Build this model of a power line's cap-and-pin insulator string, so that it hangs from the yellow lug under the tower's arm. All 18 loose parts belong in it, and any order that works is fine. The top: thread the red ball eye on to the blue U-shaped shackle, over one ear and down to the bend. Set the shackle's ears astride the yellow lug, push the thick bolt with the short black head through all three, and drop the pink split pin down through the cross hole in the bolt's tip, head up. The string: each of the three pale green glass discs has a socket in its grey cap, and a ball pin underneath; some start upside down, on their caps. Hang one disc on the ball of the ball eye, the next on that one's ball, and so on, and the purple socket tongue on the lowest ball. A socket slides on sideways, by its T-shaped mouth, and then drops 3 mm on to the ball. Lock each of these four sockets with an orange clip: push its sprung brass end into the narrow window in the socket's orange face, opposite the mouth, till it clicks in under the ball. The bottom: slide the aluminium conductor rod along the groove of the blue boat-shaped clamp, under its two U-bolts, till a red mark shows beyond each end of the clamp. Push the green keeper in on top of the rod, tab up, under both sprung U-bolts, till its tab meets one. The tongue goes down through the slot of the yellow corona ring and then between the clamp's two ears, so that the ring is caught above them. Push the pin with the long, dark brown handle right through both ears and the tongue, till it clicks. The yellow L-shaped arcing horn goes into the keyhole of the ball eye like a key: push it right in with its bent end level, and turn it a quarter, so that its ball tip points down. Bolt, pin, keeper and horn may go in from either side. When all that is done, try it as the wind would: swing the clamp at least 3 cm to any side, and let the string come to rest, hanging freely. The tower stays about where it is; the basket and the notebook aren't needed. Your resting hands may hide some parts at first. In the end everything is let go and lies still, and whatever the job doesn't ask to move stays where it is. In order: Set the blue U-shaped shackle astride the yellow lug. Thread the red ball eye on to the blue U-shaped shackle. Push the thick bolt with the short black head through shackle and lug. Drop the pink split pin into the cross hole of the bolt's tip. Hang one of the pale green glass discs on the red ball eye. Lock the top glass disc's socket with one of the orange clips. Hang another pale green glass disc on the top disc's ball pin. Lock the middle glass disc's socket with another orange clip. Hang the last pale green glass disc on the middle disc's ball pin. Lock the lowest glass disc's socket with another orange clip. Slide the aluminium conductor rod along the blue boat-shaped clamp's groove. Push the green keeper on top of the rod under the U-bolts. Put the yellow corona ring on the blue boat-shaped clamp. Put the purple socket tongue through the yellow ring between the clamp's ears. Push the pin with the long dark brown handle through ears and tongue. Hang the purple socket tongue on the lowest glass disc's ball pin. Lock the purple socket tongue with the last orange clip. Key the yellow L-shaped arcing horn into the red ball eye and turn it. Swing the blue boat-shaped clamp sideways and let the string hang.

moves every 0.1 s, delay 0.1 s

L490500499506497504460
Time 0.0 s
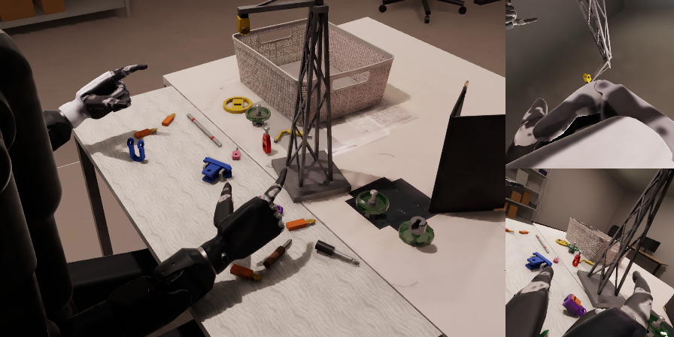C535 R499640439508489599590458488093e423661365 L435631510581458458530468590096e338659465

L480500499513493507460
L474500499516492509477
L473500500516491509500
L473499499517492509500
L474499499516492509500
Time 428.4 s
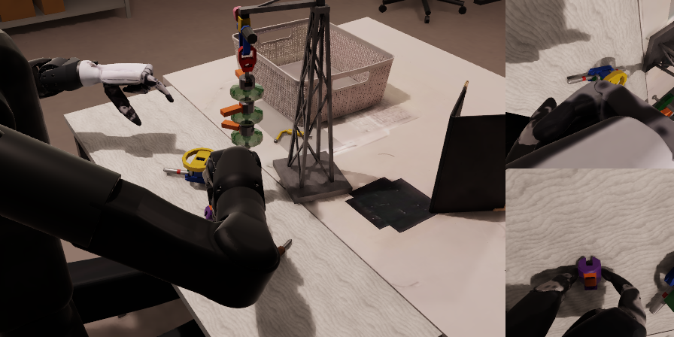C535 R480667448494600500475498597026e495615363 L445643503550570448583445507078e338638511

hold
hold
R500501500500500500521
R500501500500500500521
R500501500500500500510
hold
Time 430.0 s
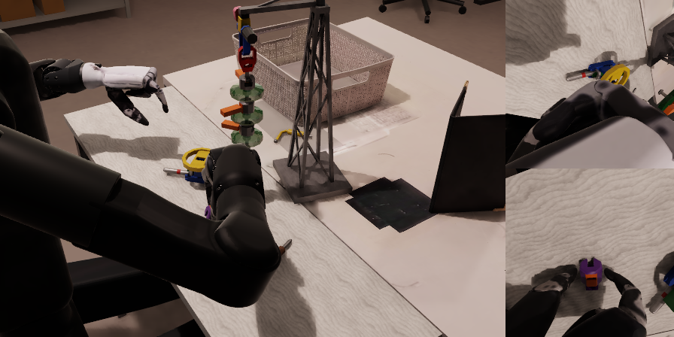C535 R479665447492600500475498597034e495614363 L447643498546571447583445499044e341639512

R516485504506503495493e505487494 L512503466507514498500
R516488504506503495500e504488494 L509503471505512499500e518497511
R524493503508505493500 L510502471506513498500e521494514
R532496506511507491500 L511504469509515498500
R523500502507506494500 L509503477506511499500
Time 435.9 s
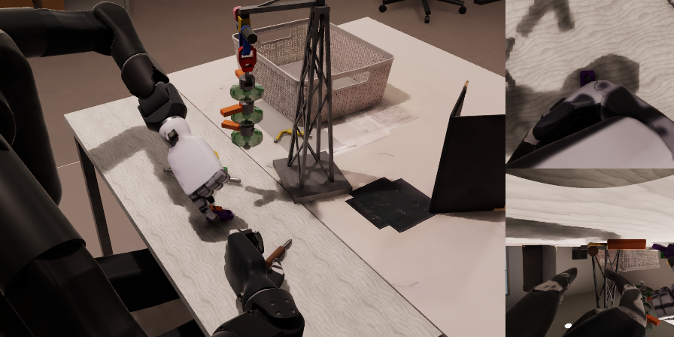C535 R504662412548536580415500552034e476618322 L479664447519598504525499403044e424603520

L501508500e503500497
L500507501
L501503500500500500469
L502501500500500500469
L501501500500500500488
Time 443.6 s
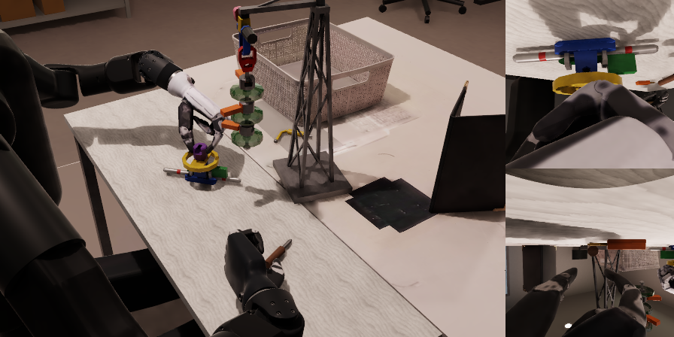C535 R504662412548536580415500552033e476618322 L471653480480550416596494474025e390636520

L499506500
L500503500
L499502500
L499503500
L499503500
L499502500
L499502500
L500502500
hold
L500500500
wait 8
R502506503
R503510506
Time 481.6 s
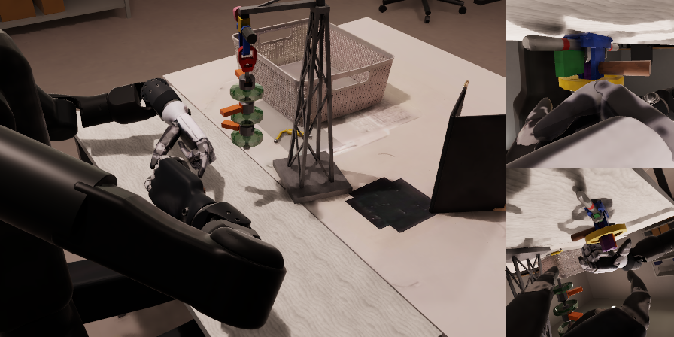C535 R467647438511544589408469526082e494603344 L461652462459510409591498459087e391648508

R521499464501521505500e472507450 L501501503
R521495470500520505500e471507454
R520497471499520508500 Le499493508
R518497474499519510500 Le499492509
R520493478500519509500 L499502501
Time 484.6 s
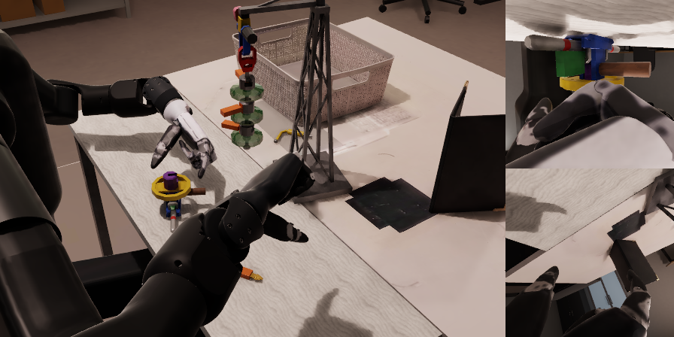C535 R516628402563571531493466594083e471594307 L461652463459511410591499458088e391643514

hold
hold
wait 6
L499505496500498500500
L497509493
L495511491500498501500
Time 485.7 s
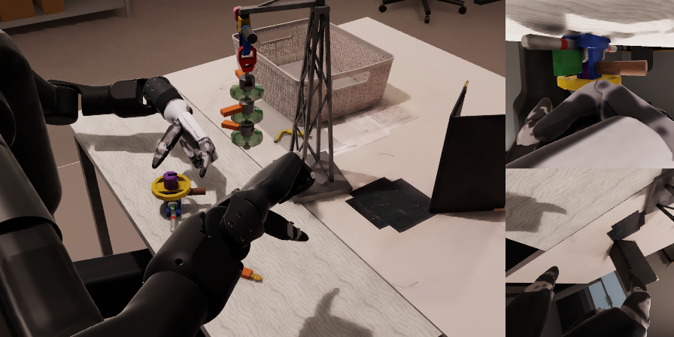C535 R516627402563572531493466594083e471594307 L461653462461512409592499460088e390643513

L496508493
L496507494
L498507494
L497508493
L498506495
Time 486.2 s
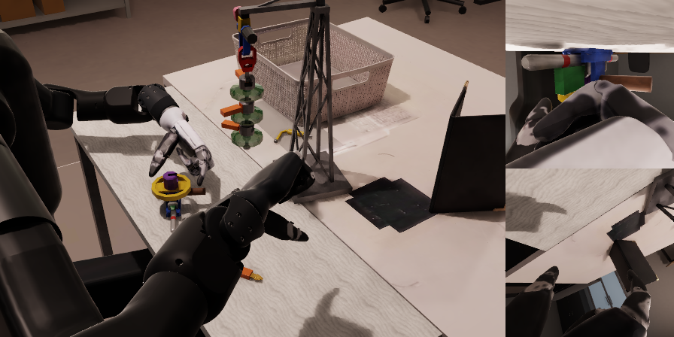C535 R516627402563572531493466594083e471594307 L460656461462511408592500462088e388645512

L498506495
L498507494
L498506495
L498503496500500500468
L499502498500500500468
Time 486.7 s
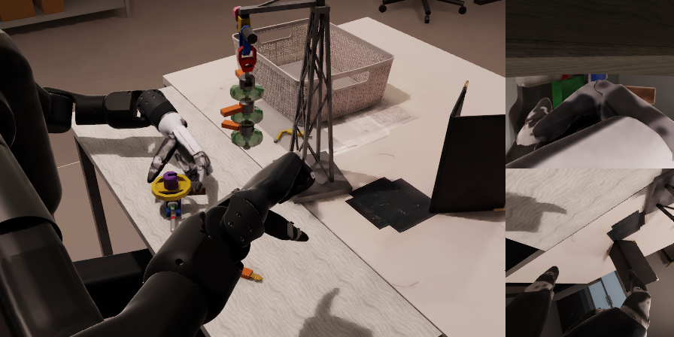C535 R516627402563572531493466594083e471594307 L459658459462511408592499461077e388646511

L499502499500500500485
L499501499500500500493
L499501498500500500493
L499501499500500500493
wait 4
L500495500
L500489500
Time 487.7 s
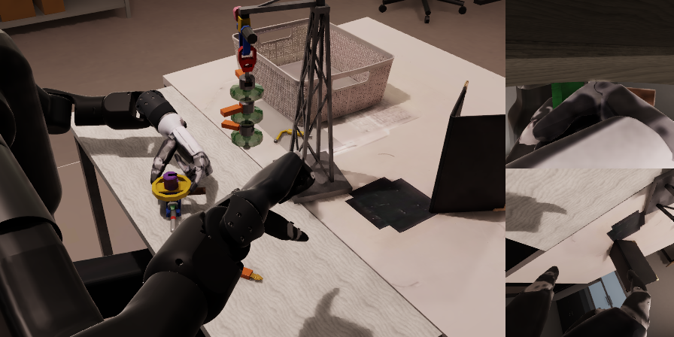C535 R516627402563572531493466594083e471594307 L459658459462511408592499462072e387646511

L500484501
L500482501
L501486502
L502490503
L502493503
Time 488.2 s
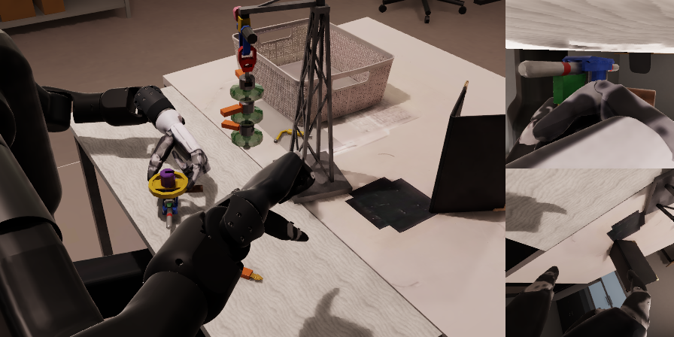C535 R516627402563572531493466594083e471594307 L458655458461512409592501461072e387646512

L502493503
L502493502
L502493502
L502495502
L501497501
hold
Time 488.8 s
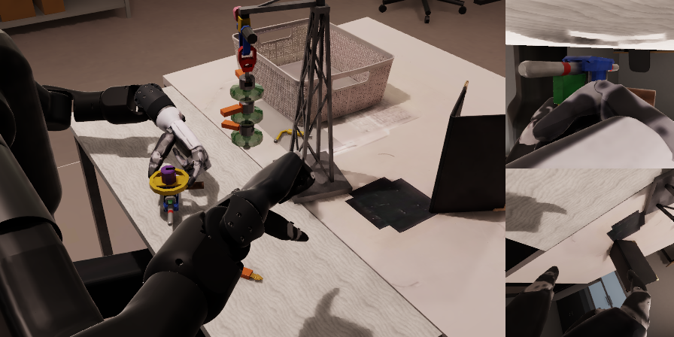C535 R516627402563572531493466594083e471594308 L459654458462511408592500461072e387645512

hold
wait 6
R507504502503504506493 L515497502499494500490
R515508505506509511493 L530495504499487499490
R514507506505507508500 L526495503499489499490
R511506509506506509500 L525494503499490499490
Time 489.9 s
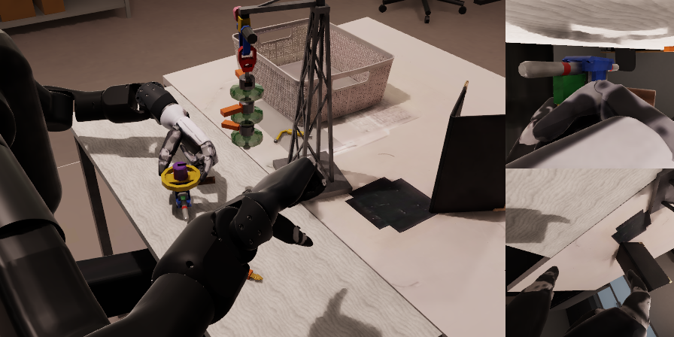C535 R520630403558576529504462593082e473597309 L466653460472511404596499472072e389645511

R513509509507508512500 L531494506499487499490
R511507507506506509500 L526494505499489499490
R510507510506506510500 L526494506499489499490
R511510512507507514500 L531495510499485499490
R509507510506505509500e503521512 L523495507499489499490
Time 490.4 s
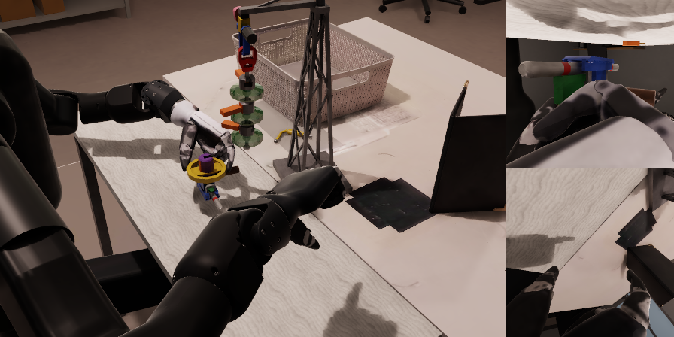C535 R524635406544585530523457587082e475604314 L480650464494509401600499494072e392646509

R507507512506505509500e502522513 L517496505499493499490
R506512514507506514500 L519497507500493499490
R504516518508506518500 L520498509500495499490
R504513521509506518500 L517498508
R503512523509505518500 L510498504
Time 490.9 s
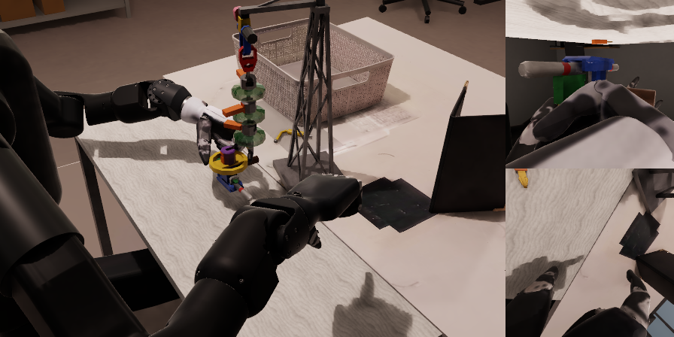C535 R527640412526590536542456579082e477613321 L487650468503509400600499503072e395646508

R501512524509504518500 L504497500
R499510526508503517500 L501498498
R497509527508503518500 L501499498
R494507529509502518500e503522528 L500499498
R493506530509501518500e502522529 L500499498
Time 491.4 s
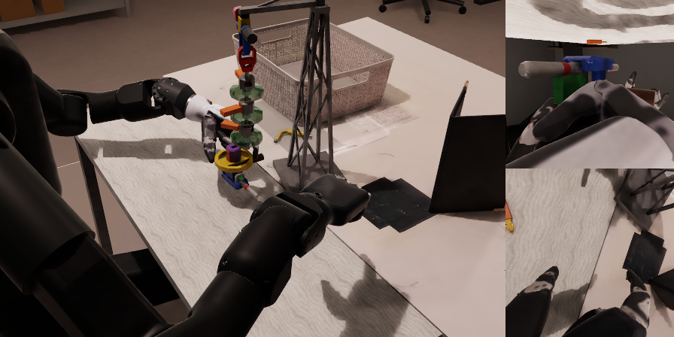C535 R527644421503589546559462571082e480620331 L488649469504509400600499503072e397646508

R489506532509500519500 L500500498
R488505533508499519500
R487502533508498519500
R487500533508498518500
R485498534508497518500
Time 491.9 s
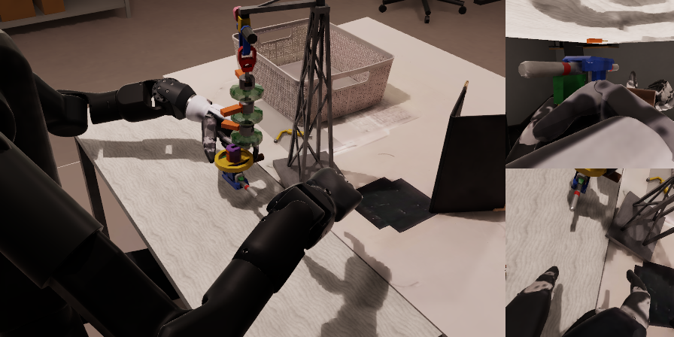C535 R521647436472577557570475567082e482628344 L488649468503508400600498503072e397646507

R483496534508497519500
R482494534508496518500
R481492534508496518500
R480491533508495518500
R479489533508494518500
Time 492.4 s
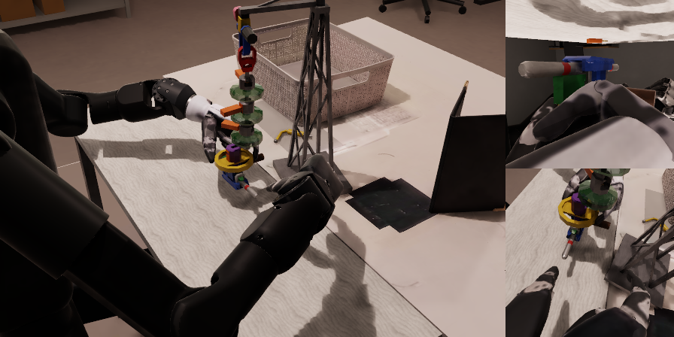C535 R514644449449558563571488569082e482632355 L489649468503509400600498503072e397646507

R487493521505496511500 Le499497504
R488492519504497509500 Le499496505
R487491518505497510500
R487491517505496510500 L501499502
R489495513503497507500 L501498502
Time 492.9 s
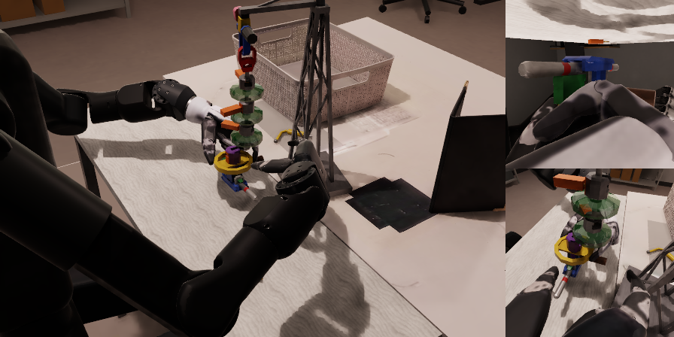C535 R507640459434540564568496573082e482634364 L488649467502508400600498502072e397645508

R492496511502498506500 L501498501
R493495509502498505500
R494495509502498505500
R494496508502498504500
R495497507502498504500
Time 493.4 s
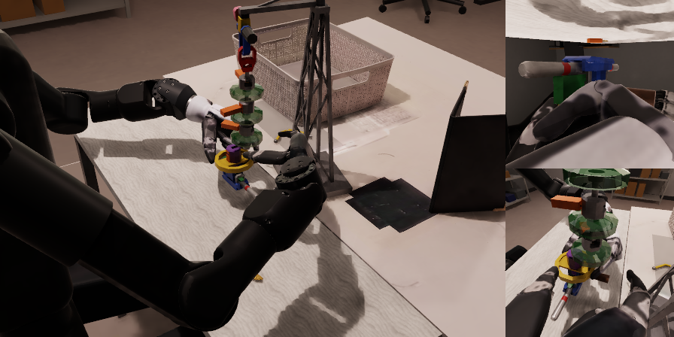C535 R503638463428531562565499576082e482635369 L489649468503508400600498503072e397645508

R494497506502498504500
R495496506501499504500
R495497505501499503500
R497498504
R499500502
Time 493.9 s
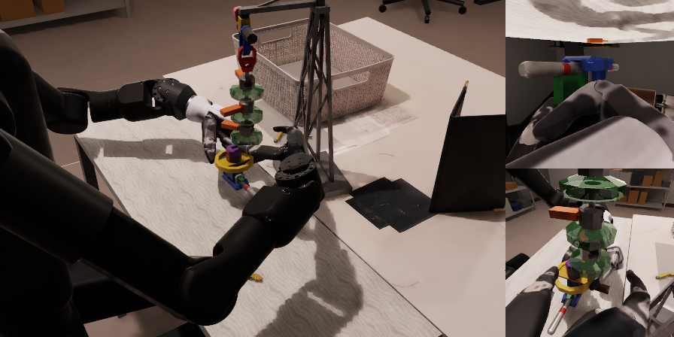C535 R502636465426526562564500577082e482635371 L489649468503508400600498503072e397645508

hold
hold
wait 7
R495502502
R491503505499501500500
R490504506 L501500500
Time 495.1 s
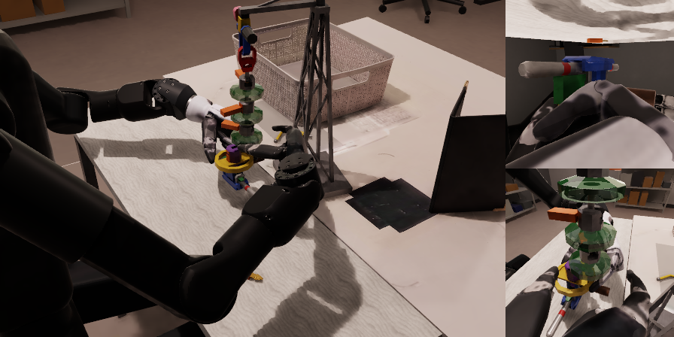C535 R500636467426525562564501577082e481635372 L489649468503508400600498503072e397645509

R493504503
R495505502
R495505503
R494505504
R494505505e501499499 L501500501
